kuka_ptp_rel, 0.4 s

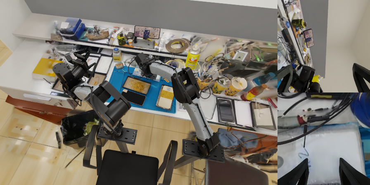R joints 46 142 115 -43 28 51, 441 110 30, 55 -11 -82, -18 -98 1, 51. L joints 62 74 36 37 78 -90, 279 410 281, 96 -27 0, 0 1 100, 97. Camera -216 69 838, 52 10 -85, 19 -98 0

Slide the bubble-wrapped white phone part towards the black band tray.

R: PTP_REL {A1 1.22, A2 0.11, A3 0.54, A4 -2.38, A5 1.33, A6 4.69}
R: GRIP(51.9)
L: GRIP(98.2)
